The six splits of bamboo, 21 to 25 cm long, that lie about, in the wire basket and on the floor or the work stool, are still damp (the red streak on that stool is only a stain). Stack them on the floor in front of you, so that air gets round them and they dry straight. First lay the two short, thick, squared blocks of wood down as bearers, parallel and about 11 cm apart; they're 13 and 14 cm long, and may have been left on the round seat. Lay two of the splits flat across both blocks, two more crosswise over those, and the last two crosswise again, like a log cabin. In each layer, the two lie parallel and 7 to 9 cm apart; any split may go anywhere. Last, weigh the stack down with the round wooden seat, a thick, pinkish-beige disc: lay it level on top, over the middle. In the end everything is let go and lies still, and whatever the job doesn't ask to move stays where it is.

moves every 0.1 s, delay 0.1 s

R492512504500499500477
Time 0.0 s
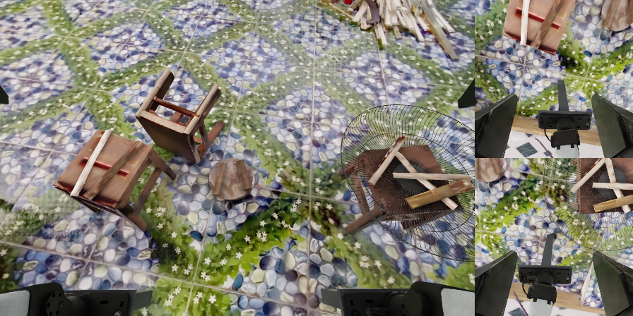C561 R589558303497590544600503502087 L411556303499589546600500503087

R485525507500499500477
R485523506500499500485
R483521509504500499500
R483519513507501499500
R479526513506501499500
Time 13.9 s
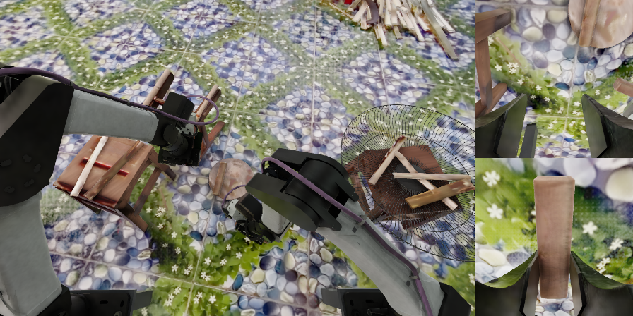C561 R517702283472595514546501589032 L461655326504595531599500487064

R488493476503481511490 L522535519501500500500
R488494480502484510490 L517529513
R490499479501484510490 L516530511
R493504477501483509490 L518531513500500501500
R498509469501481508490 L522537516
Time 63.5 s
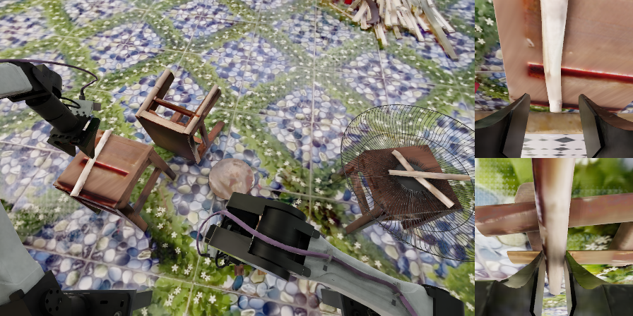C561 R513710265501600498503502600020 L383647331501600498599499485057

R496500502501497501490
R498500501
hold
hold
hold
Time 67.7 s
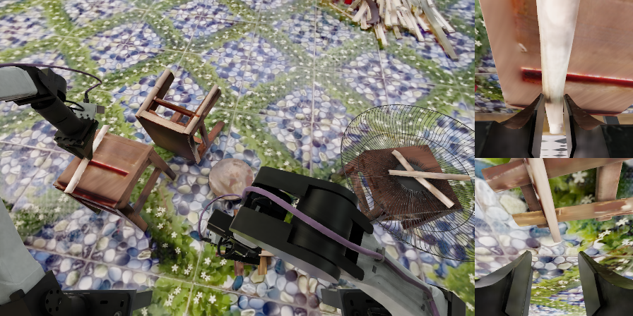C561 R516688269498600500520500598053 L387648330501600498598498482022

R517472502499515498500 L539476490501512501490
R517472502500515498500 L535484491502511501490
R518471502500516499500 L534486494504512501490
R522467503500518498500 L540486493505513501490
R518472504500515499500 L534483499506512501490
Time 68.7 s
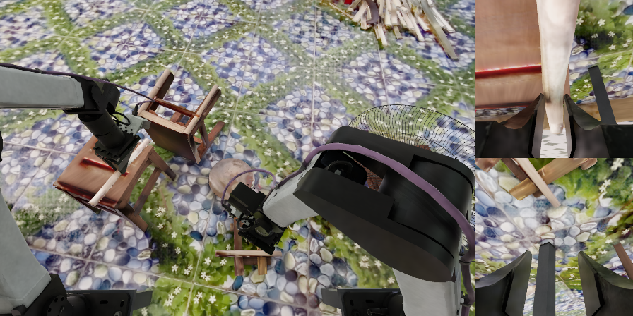C561 R527670274499600500554500584053 L417648318501600494589496455022

R521473501499515498500 L536491498506510500490
R526469501499517498500 L541492494506511500490
R521474501499515498500 L536491496506509500490
R521474499499515498500 L537492496506509500490
R522474498499515497500 L537493497506508499490
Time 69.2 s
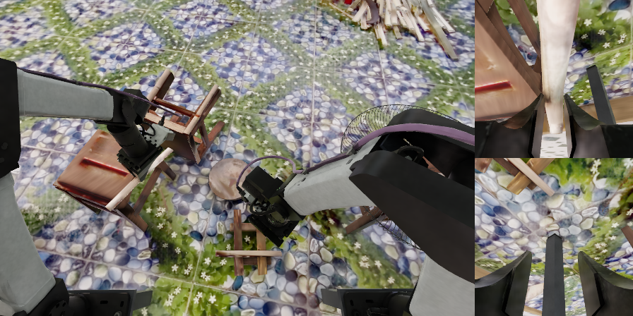C561 R533662276498600501568500573053 L430651314500600494581497442022

R526470499498517497500 L541496494505509499490
R522474499499514498500 L535494496505508499490
R522475499499514498500 L536497495505508499490
R524475496498515497500 L537500492504508499490
R527471497498517497500 L541504489504510499490
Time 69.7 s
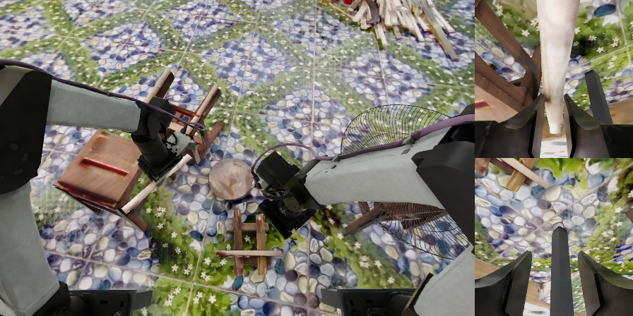C561 R538653279498600502580501561053 L443654311499600496574498432022

R522476497498514498500 L535503491503508499490
R523476496498514498500 L534508489502508500490
R525477495498515497500 L533513488501508500490
R527473496498517497500 L537519484500509500490
R522477495498514498500 L531516486500508501490
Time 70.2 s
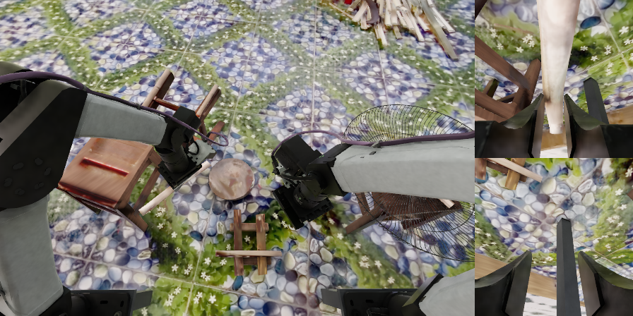C561 R545645281498600502589501545053 L456657308500600499564499423022

R524478495498514498500 L532516488500508500490
R525479497498515498500 L533516490501508500490
R528476500498517498500 L539519490501510499490
R522479499499513498500 L535513494502508499490
R522479500499513498500 L537513495503509498490
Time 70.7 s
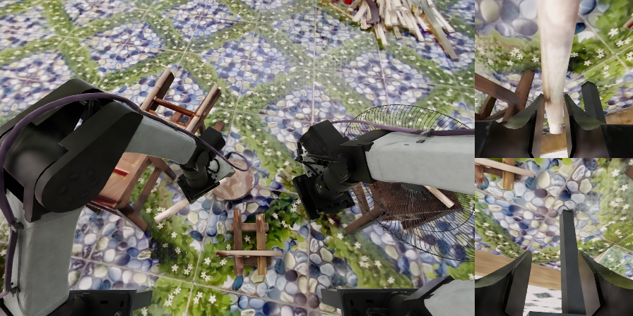C561 R553638283500600501596500527053 L467666301498600497553498416022

R522478504500514499500 L538514496503508498490
R526476508501517499500 L543519494502510499490
R521479507502514499500 L536515493502508499490
R521481506501513499500 L535515492501509499490
R524482505501513499500 L535515492501509499490
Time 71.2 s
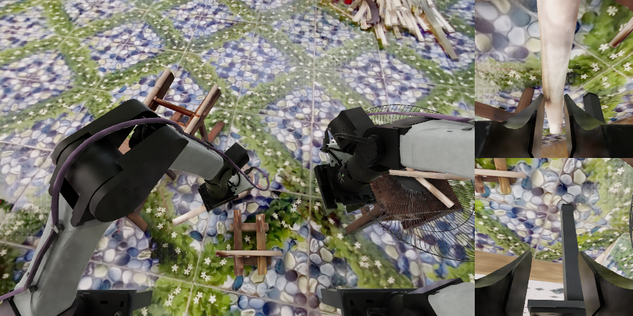C561 R562633285500600500599500510053 L479674298499600498542499409022

R529481508501516499500 L541519492502510499490
R523483507501513499500 L534515490501509499490
R522484507501512499500 L534516488501509499490
R524486507501513499500 L534517490501509499490
R529486508501515499500 L540521490501511499490
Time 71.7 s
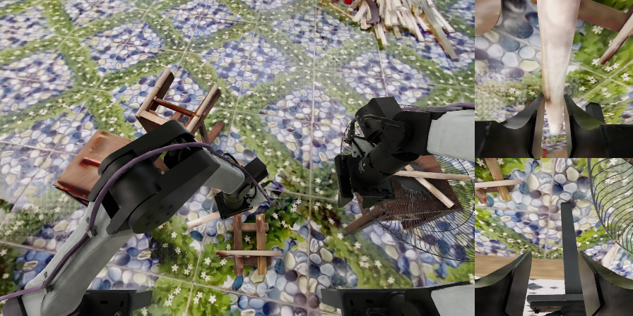C561 R571630288501600499600499493053 L491682295499600499532499405022

R524488506501513499500 L532516489501510500490
R523491506501512499500 L530518487500511500490
R525493505500513499500 L529520488500511501490
R529494507500515499500 L532526488500513501490
R524495506499513499500 L523519487499511502490
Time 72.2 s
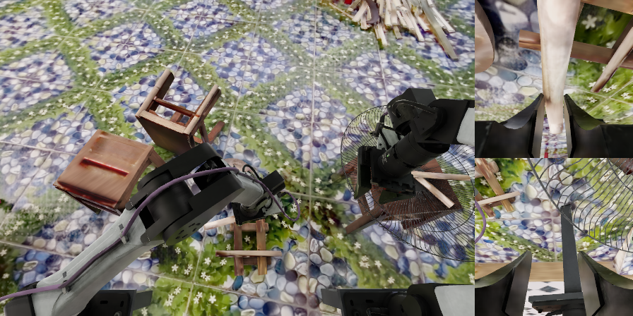C561 R581628292501600502597500475053 L504692292502600501522500402022

R524498506499513499500 L517522485499512503490
R526500506499515500500 L514526487498513503490
R531500507499517500500 L517531489499514503490
R536501510499520500500 L510530488499513503490
R538501513500521499500 L504526488498511504490
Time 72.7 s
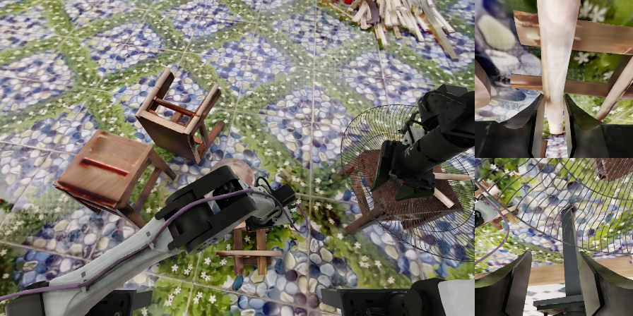C561 R592628295501600501590500457053 L512704290503600501510501400022

R530501510500517499500 L501515491499508503490
R531501510500518499500 L502506495499506502490
R535501512500520499500 L502498495499505502490
R531501511500518499500 L504496496499505502490
R534501509500519500500 L504496496499504502490
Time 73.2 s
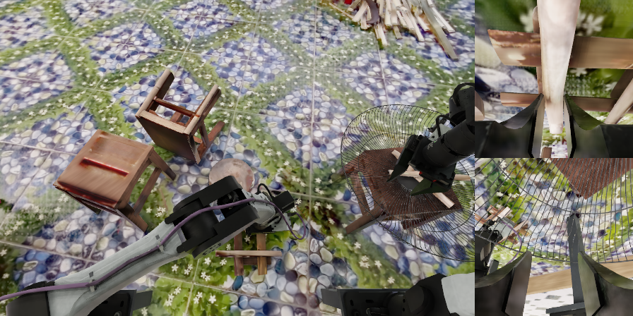C561 R606630300501600501577500436053 L512711289501600500505500400022

R534502509499520500500 L502497495499504502490
R529501509499517500500 L499498493499504503490
R531501508499520500500 L498498493499504503490
R532501507499521500500 L500499495499503502490
R528501507499518500500 L500499498
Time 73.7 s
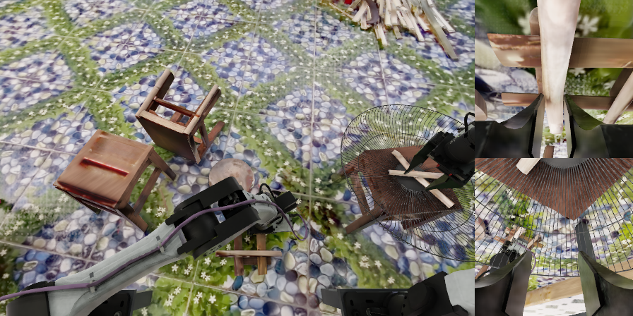C561 R619632305502600502561500421053 L512710288500600499502499400022

R532502507499520501500
R532502507498521501500
R527502506498518501500
R529503506498520501500
R530504505498522502500
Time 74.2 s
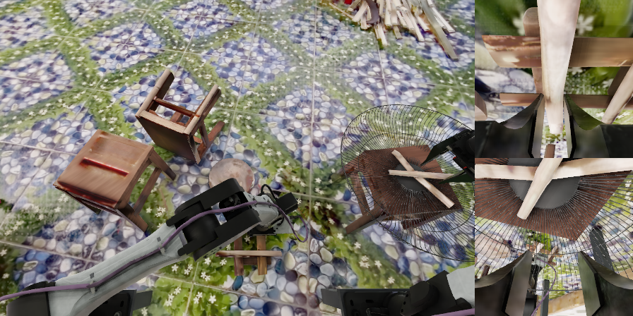C561 R633634310503600503541501409053 L512710287499600499501499400022

R527503505498519502500
R530505504498520502500
R529506504498521502500
R525506505498519502500
R522509503498518502500
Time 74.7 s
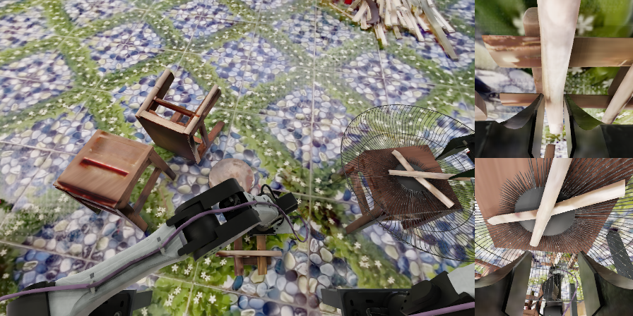C561 R646636315504600503519502402053 L512710287499600499501499400022

R518509501498517502500
R517510502498516502500
R515509500498514502500
R511506499498512502500
R506507497498509502500
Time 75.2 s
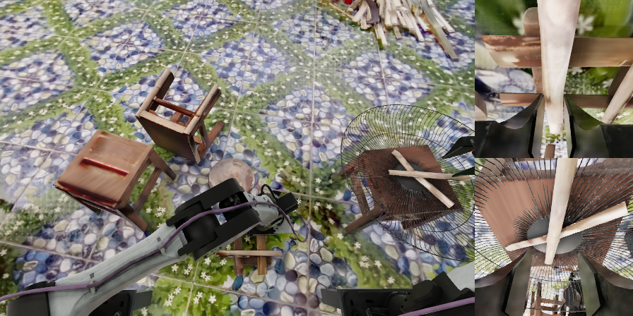C561 R654640318504600503502503400053 L512710287499600499501499400022

R503507497498507502500
R502509496498506502500
R503509497498506501500
R504509497499505501500
R505509498499505500500
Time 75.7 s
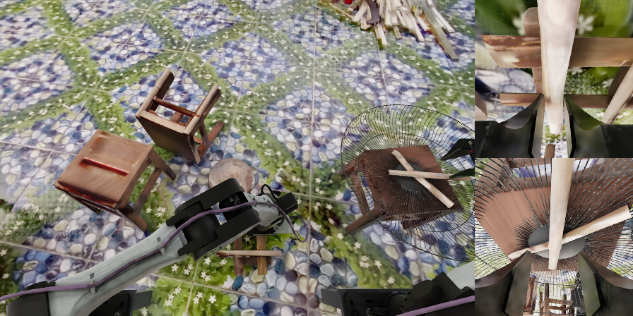C561 R655643317502600501496501400053 L512710287499600499501499400022

R506507499500504500500
R506505499500504500500
R506502500501503499500
R506501501501503499500
R506501501
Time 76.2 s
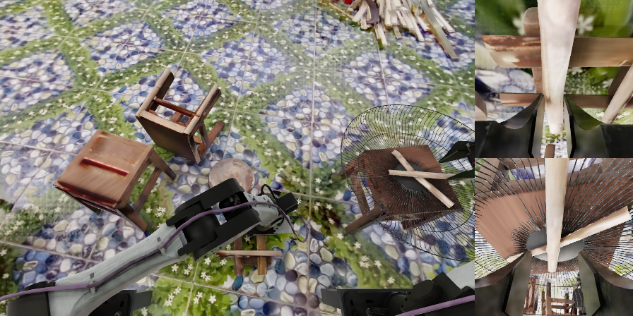C561 R654645317501600500494500400053 L512710287499600499501499400022

R506501501
R506501501
R505501502
R503501502
hold
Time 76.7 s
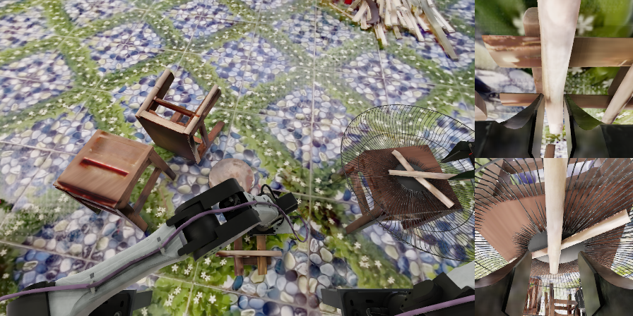C561 R656645317502600500491501400053 L512710287499600499501499400022

hold
hold
R501508500 L500502500
R503515499 L500505500
R504521499 L501504500
R504521498 L501504500
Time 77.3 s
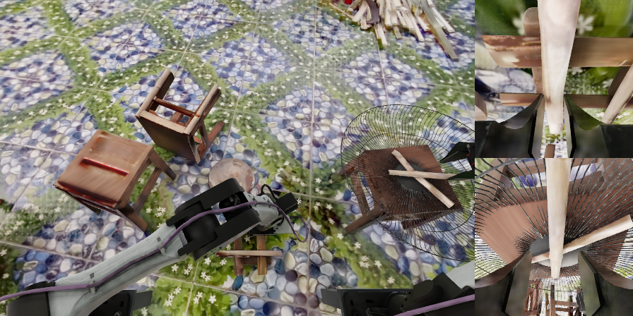C561 R656648317502600501491501400053 L512710287499600499501499400022

R504518498 L501504500
R503512499 L501504500
R502510499 L500504500
R500510498 L501504500
R499511497 L501503501
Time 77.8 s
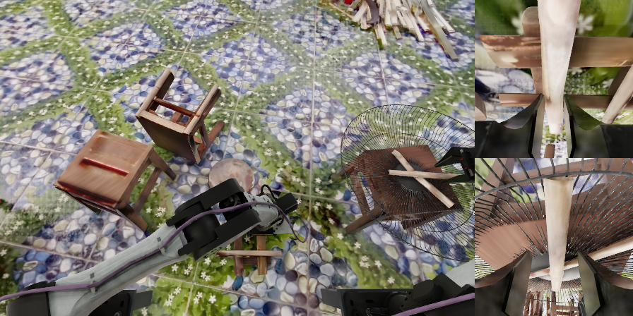C561 R658654317502600501490501400053 L512710287499600499501499400022

R498510497 L503501501
R497510496 L503499502
R497510496 L503499502
R497509495
R496507495
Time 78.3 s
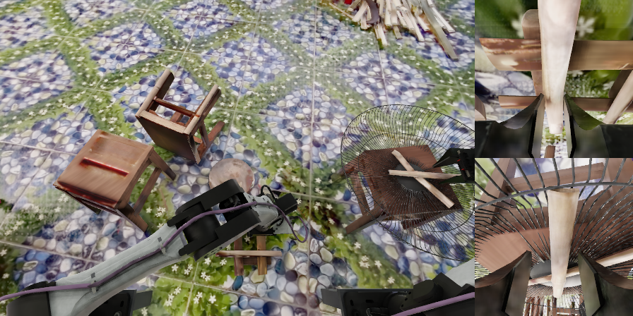C561 R659656318503600502490502401053 L512711287499600499501499400022

R496505495
R496504495
R496504495
R496504495
R496504495
R496504495
R496503495
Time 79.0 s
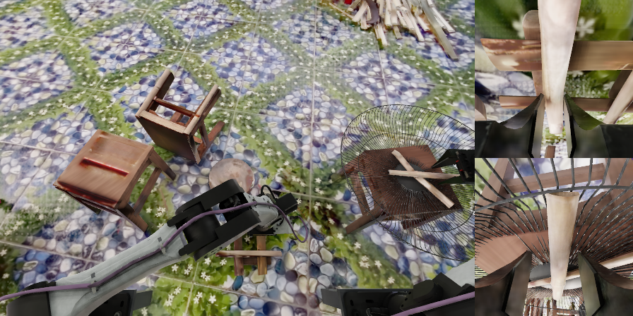C561 R658657318503600502490502400053 L513711287499600499501499400022

R498501497
R498501497
R498501497
R497501497
R498501497498501500460 L500500500500500500524
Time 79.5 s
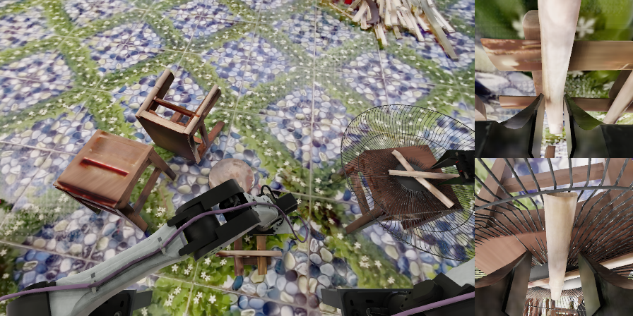C561 R658657317502600502491502400053 L513711287499600499501499400022

R498501497498501500460 L500500500500500500524
R497501496497500500473 L500500500500500500521
R498500496497500500492
R498500496498500500493
R498500496498500500493
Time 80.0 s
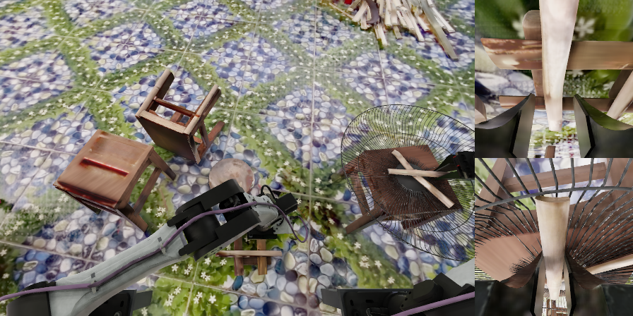C561 R658658318502600503491503400019 L513711287499600499501499400045

R498500496
R501493500498500500482 L504493502
R505486502 L508486504
R505477502 L507477504
R506468506 L502469502
R497459509502498500490 L495465505501497501500
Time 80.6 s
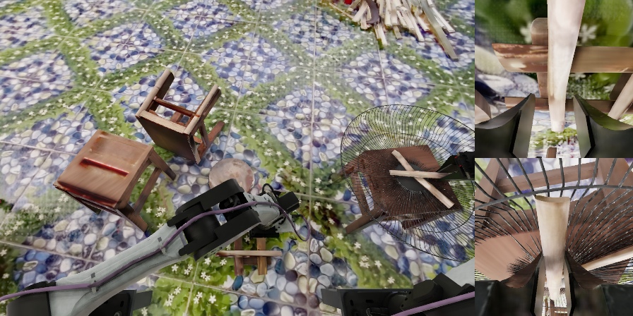C561 R658656316502600498491499400019 L514710288501600500501500400045

R489450510503496500490 L493459511502495500500
R487443512504494499490 L498457517504493498500
R478440516505491498490 L501462524507489495540
R468444518506488497490 L499468527509486494540
R458452515505487499490 L497473527510484493528
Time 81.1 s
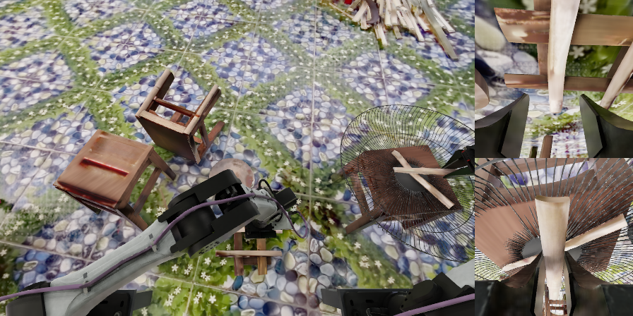C561 R654647315501600496495496400019 L509703289499600500506500400071

R468463513505490499490 L501477523509487494500
R471467515506490499490 L503477524510487493500
R469469515506490498490 L504476526510486492500
R462468516507489498490 L501474527511484491500
R471469520508490497490 L504475527510487492500
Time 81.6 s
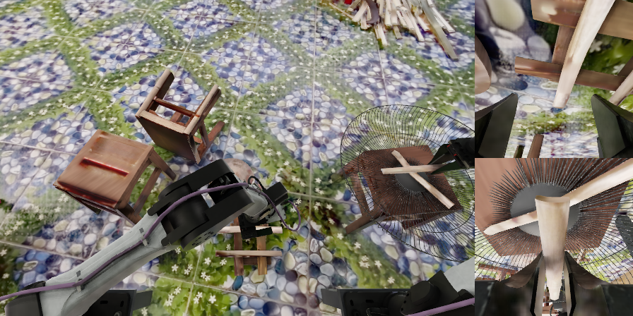C561 R638641315499600492509492401019 L505702293501600506520506402086

R473470523510490497490 L504476528510486491500
R472473523510490497490 L505477528511486491500
R464474520509489498490 L501476528511484491500
R471475522510491497490 L503477526510487492500
R471474524511491497490 L503476528510486491500
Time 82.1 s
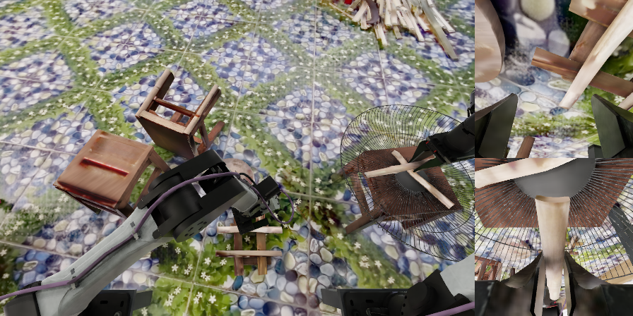C561 R623637316499600490522491403019 L501701298505599514535511407086

R470474524511491498490 L503476529511486490500
R463474523510490498490 L500476530511484489500
R470476523510491498490 L503477528510487490500
R468476522510492499490 L504477529511487489500
R467476522511492499490 L504476529511486489500
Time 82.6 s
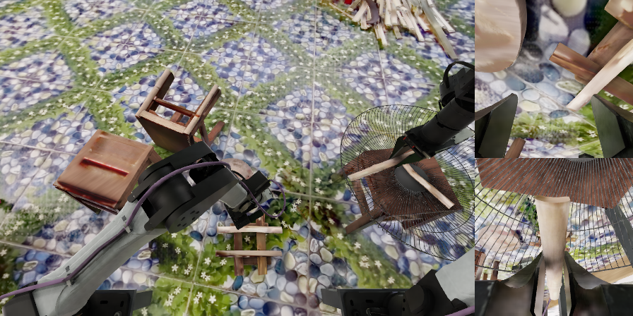C561 R609635318501600491536491407019 L497700302508598520548514414086

R461475522510491500490 L501476530511485488500
R467476522510493500490 L504476529511487490500
R466476522510493500490 L504476531511486489500
R463477519510494501490 L503476531511486488500
R457476518509492501490 L501475532511485487500
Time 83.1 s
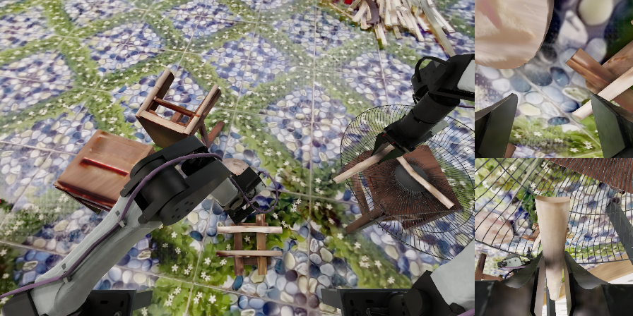C561 R596633320502600492548492412019 L494700307511596527561515422086

R463477519509494501490 L502475530510487489500
R462479517509494502490 L504475531511487488500
R461481514509494502490 L504475532512486487500
R455482513508492502490 L501475532512485486500
R461482514509493503490 L502475531511487488500
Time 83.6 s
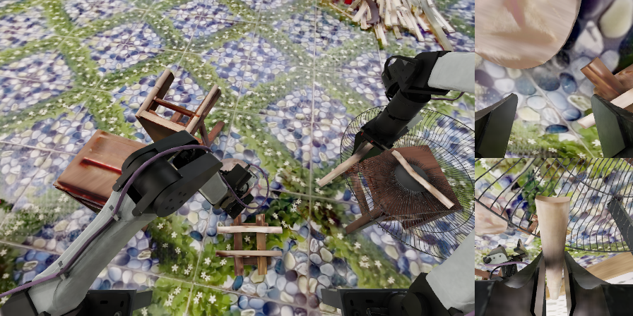C561 R582633320503600492558492419019 L491700311515593534572513432086

R462487512509493503490 L503474533511487488500
R462492509509494503490 L504473534511487486500
R456496507509492504490 L501474534512486485500
R462492512510494504490 L501475530510488487500
R463496512511494504490 L503474531511488486500
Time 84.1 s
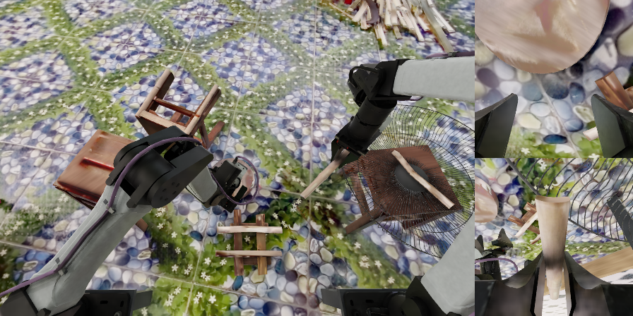C561 R569636317505599491568490428019 L487700317518589541582510444086

R464502509510494505490 L504475531511488485500
R460508504509492505490 L501476531511487484500
R465503508509493505490 L502477528509489486500
R467507508510493506490 L501478528509489486500
R470514505509493506490 L501480526509489485500
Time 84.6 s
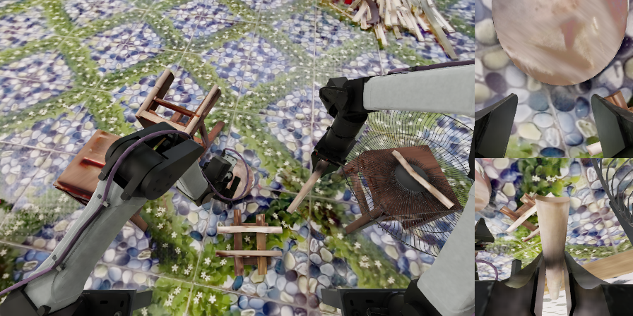C561 R558641313506600493577491436019 L484698323521584550590504456086

R468521499508492506490 L498482526509488484500
R470515504507493506490 L498484521507490486500
R470518504507492506490 L497487520506491485500
R470523502507491506490 L497490518506491484500
R468529495506489506490 L494493517506490483500
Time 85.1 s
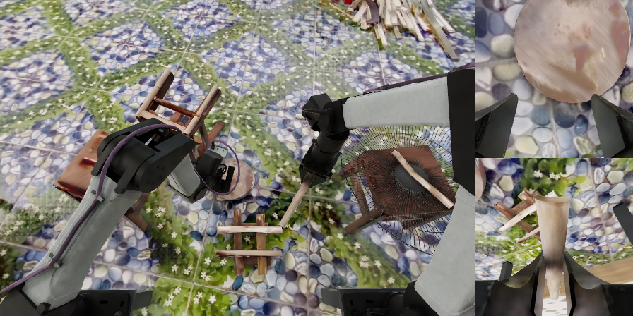C561 R551650308506600495582492444019 L482695331523577559595496468086

R472522499505491506490 L495495512505492486500
R471521502506491507490 L494496511504492486500
R470522503507490507490 L496495513505493485500
R467528496506488507490 L494495516506491483500
R470522498505490507490 L495495514505493485500
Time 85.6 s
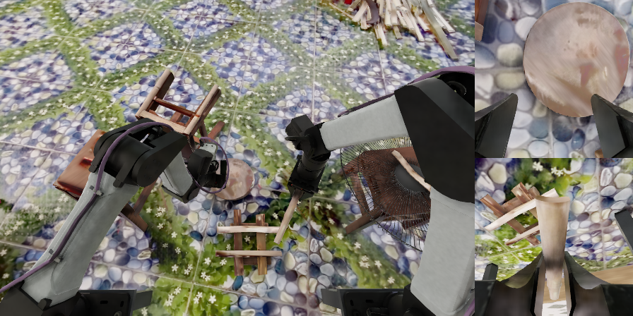C561 R545661301506600496589492454019 L478696335526572564596485478086

R470523499505491507490 L498496513505495487500
R468524501506491508490 L503496513505497489500
R465529496505489508490 L504497515506497489500
R469522497504490507490 L504495515506498491500
R469523498504490507490 L504491514506499492500
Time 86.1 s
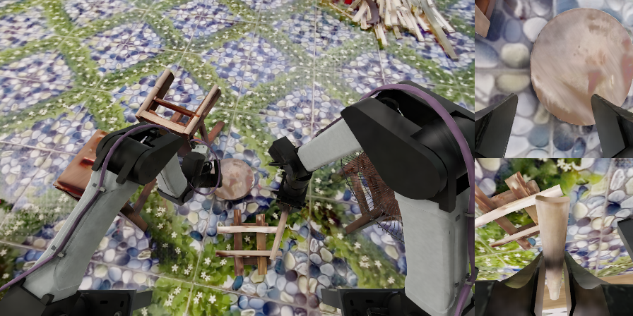C561 R539673293507600496594492466019 L475700337527570567596477485086

R468524499504490508490 L505488512505500493500
R465531495504489508490 L507486512505500493500
R468523498504491508490 L506487511505500494500
R467524502504491509490 L506488511505500494500
R465526505505490510490 L505489510505500495500
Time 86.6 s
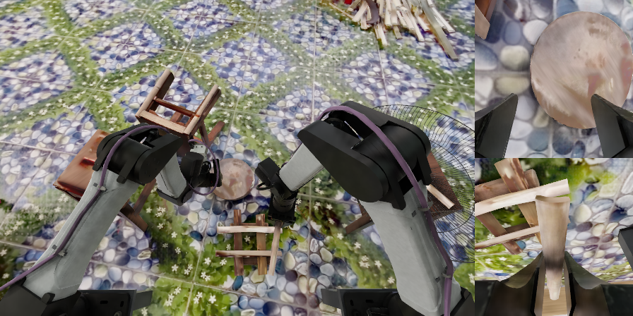C561 R535684286508600496597491478019 L475700338529568568595474485086

R462533502504488509490 L504491507503500497500
R464525503504490509490 L503494504
R465523507504491510490 L501497502
R467522511504492510490 L501497502
R469524511503492510490 L500498501
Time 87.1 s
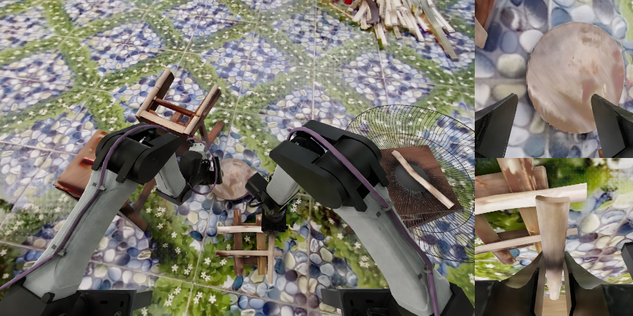C561 R531696281508600497599492490019 L476698340531565570595471484086

R471522508503492509490 L500498501
R472516507502493509490 L500498501
R472510509502495509490 L500498501
R473508511503496509490 L500498501
R474507511502497509490 L500498501
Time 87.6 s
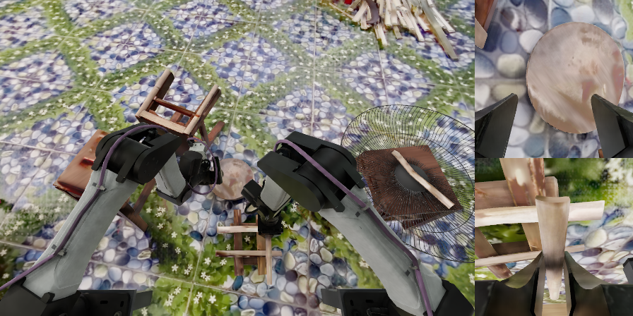C561 R529704281508600498600492496019 L476698340531565570594471484086

R476508510502497509490 L500498501
R476508509502497508490 L500498501
R476508509502497508490 L500498501
R475508510502497508490 L500498501
R476505511502497508490 L500498501
